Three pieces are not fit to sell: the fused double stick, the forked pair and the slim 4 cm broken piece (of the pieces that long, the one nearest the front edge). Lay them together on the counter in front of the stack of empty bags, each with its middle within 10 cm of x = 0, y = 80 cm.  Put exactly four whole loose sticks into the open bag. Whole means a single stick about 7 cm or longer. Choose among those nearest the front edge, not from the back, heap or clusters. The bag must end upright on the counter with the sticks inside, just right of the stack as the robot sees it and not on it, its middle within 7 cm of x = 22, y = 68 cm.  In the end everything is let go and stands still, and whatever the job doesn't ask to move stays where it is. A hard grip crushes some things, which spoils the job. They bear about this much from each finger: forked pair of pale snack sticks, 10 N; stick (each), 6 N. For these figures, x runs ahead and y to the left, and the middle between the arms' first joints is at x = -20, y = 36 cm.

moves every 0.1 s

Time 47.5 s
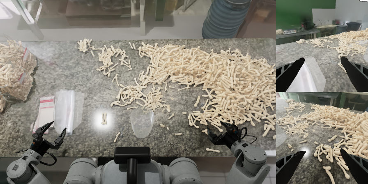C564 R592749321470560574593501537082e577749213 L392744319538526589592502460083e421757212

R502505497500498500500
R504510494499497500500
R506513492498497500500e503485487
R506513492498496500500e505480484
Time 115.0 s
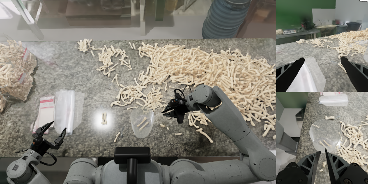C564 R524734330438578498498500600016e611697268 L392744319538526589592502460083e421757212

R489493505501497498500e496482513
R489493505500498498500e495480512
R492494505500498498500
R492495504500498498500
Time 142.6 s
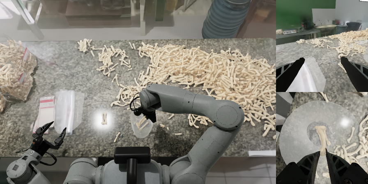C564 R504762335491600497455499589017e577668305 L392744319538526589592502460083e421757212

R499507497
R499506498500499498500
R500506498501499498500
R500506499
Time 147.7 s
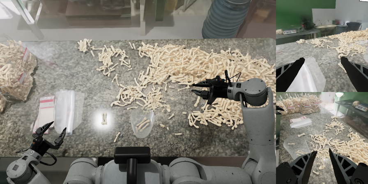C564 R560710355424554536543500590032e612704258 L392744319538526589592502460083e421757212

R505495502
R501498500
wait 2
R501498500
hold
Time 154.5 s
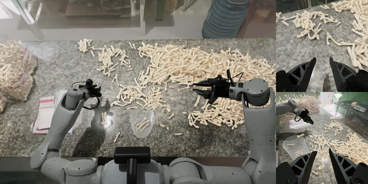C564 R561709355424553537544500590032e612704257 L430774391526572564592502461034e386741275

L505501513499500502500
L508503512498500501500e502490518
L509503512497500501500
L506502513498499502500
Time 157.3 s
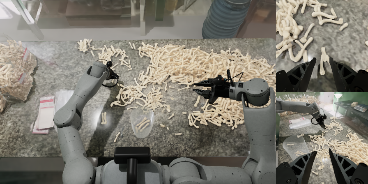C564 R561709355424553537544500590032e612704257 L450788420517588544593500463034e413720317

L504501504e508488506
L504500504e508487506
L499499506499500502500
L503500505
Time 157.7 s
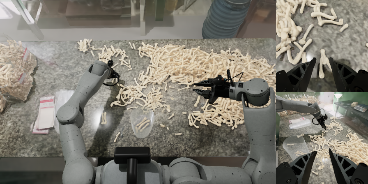C564 R561709355424553537544500590032e612704257 L451789422517589542593500463034e416717319

L504501504
L503501503
L502500504499500500500e510492505
L502500504e512491506
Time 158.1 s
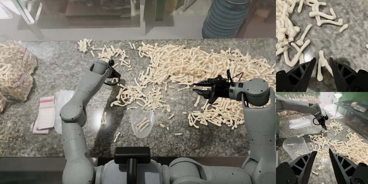C564 R561709355424553537544500590032e612704257 L452790423517590541593499463034e420716321

L501499505
L503500504500500501500
L503501504
L503500504499501501500
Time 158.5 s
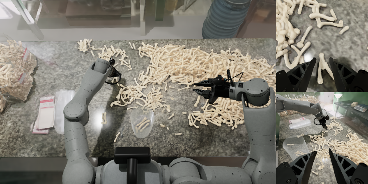C564 R561709355424553537544500590032e612704257 L453790424516590540593500463034e424714322

L502501503
L503500504
L503501503499500500500
L502500503
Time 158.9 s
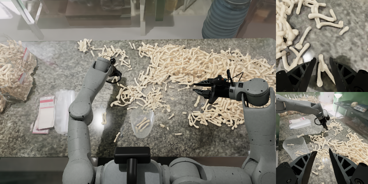C564 R561709355424553537544500590032e612704257 L454791425516591539593499463034e429714323

L501499502
hold
hold
hold
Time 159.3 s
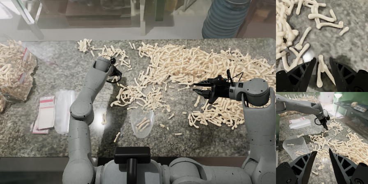C564 R561709355424553537544500590032e612704257 L454791425516591539593499463034e429715323

L501503502504496499486
L501506503507492498486
L501510498506492496492
L500510498504494497500
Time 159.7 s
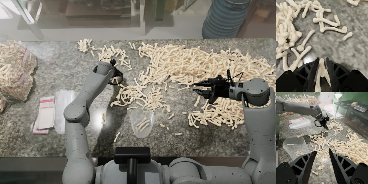C564 R561709355424553537544500590032e612704257 L454792427513586549596501472020e422718321

L500509497502496498500
L500507499502497499500
L500507499502497499500
L500507499502497499500
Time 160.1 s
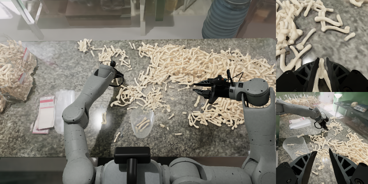C564 R561709355424553537544500590032e612704257 L454795427512584553597501477020e420721320

L500506499e496499499
L500505499501498499500e497498500
L498503501
L499504499
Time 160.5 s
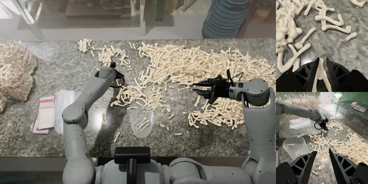C564 R561709355424553537544500590032e612704257 L454796427511583554598501479020e420721319

L499505499
L499506499
L499506499
L500506499
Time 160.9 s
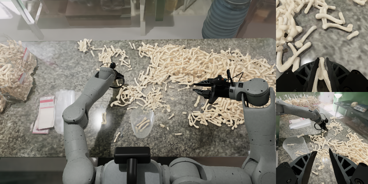C564 R561709355424553537544500590032e612704257 L454798427511583554598500479020e420722319

L501506499
L501505499
L501504499501500500490
L500502500501500500490
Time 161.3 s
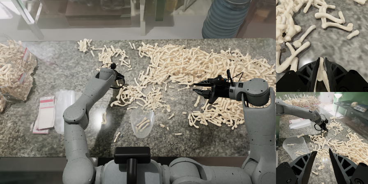C564 R561709355424553537544500590032e612704257 L455799427511583555598501479014e421722319

L499502499499500500495
L498502499
L498501499
hold
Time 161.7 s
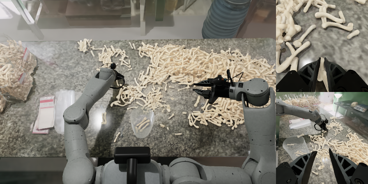C564 R561709355424553537544500590032e612704257 L454799427511583555598500479013e420722319

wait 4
L499488498
L499474496
L494463485502506499500
L488460472502511499500
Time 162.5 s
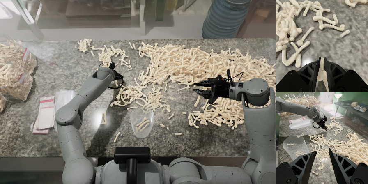C564 R561709355424553537544500590032e612704257 L453790421515584553596501473013e410718316

L478464464501512499500
L479464463502513499500
L478465461502514500500
L479465460501513500500
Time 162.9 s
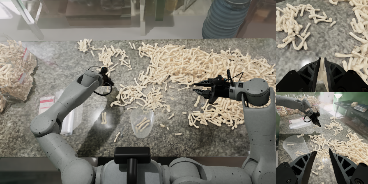C564 R561709355424553537544500590032e612704257 L446777403526583549588500453013e391710303

L479465461501513500500
L480465462502513500500
L479466462502513500500
L480466461501513500500
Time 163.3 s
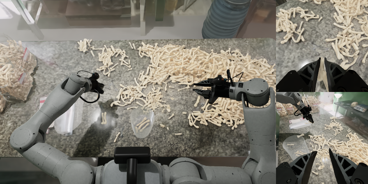C564 R561709355424553537544500590032e612704257 L439765386535584542577500436013e379704288

L479465461501513500500
L481464462502513499500
L481465462502512499500
L481465461502513500500
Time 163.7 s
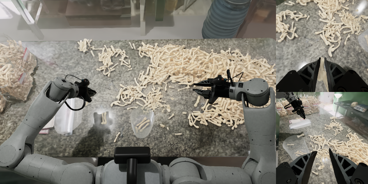C564 R561709355424553537544500590032e612704257 L431752367544584533562499422013e373700272

L481466463502513500500
L482466464502512499500
L485472471502510499500
L488478479503508500500
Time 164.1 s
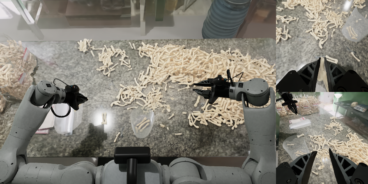C564 R561709355424553537544500590032e612704257 L424741353549583526548499413013e370700261

L495488490502504500500
L499494499
L501497501
L501497501
L501498501
L501498501
L501498501
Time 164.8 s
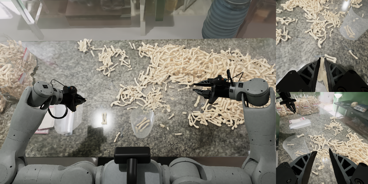C564 R561709355424553537544500590032e612704257 L423739351550583526547500412013e370700260

L501498501
hold
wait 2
L499504495500502500500
L497508491500503500500
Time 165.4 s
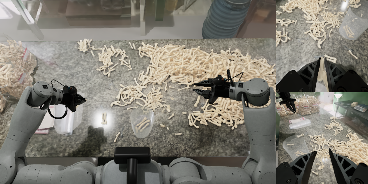C564 R561709355424553537544500590032e612704257 L424739351550583526545500411013e370700259

L494512489500502501500
L494512489499503500500
L496510490
L495511491499502500500
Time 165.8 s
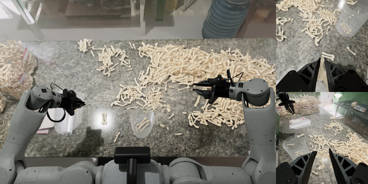C564 R561709355424553537544500590032e612704257 L422743347552582523541500409013e370702256

L494512490500503501500
L494512488499502501500
L495512488499503500500
L495512488499503500500
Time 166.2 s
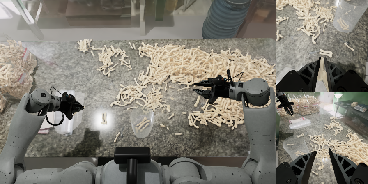C564 R561709355424553537544500590032e612704257 L420747343552583521536501407013e370702252

L494513488499502500500
L495512488500503500500
L496510490
L496510491499502500500
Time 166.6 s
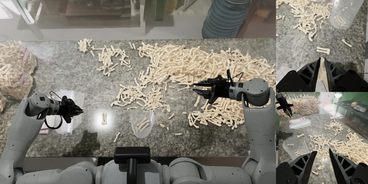C564 R561709355424553537544500590032e612704257 L419750339553583519532501405013e370703249

L495511490499503500500
L494512488499503501500
L494512488499503501500
L495512488499503500500
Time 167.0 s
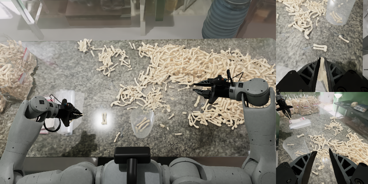C564 R561709355424553537544500590032e612704257 L417754335554583516527501404013e370704246

L495512488499502500500
L495512488499502500500
L496511490499503500500
L496511490499503500500e501494494
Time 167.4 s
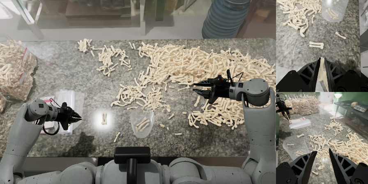C564 R561709355424553537544500590032e612704257 L416758331555583514523501403013e370704244

L495511489499502500500e501494492
L494514487498502500500
L495512488499503500500
L494512488499503500500
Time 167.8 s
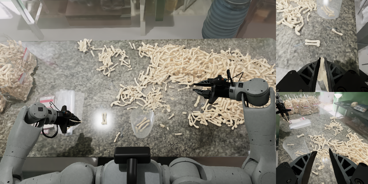C564 R561709355424553537544500590032e612704257 L414762327555583511518501402013e371703242

L494512488500502501500
L494512488499502501500
L496510489499502500500
L495510489499502500500
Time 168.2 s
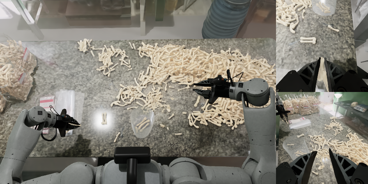C564 R561709355424553537544500590032e612704257 L412766323555583509514501401013e371702239

L494511489500503500500
L494511488499503500500e501492496
L494512488499502500500e501491496
L495513487498502500500
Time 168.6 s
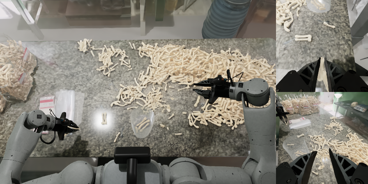C564 R561709355424553537544500590032e612704257 L411770319556583506509501400013e372701238

L494512488499502501500
L494511488499503501500
L496510489
L495510490499502500500
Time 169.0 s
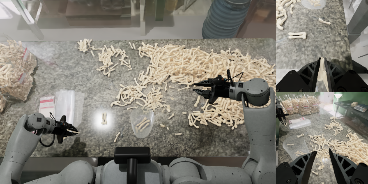C564 R561709355424553537544500590032e612704257 L409773315556583503505501400013e372700236

L494511489500503500500
L494511488500503500500
L494511488499502500500e501492498
L494512488499502501500e501491500
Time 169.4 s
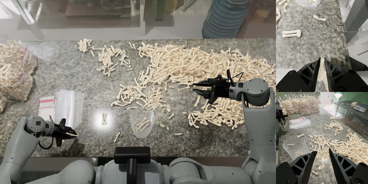C564 R561709355424553537544500590032e612704257 L407777311556583501500501400013e372699235

L495512487498503501500
L495511487499503500500
L495510489
L494510489499502500500
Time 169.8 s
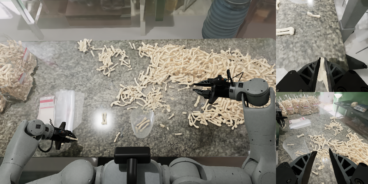C564 R561709355424553537544500590032e612704257 L406781307556583498496501400013e372697235

L494510489499503501500
L495511488499503501500
L496511488500503500500
L494511488499502500500
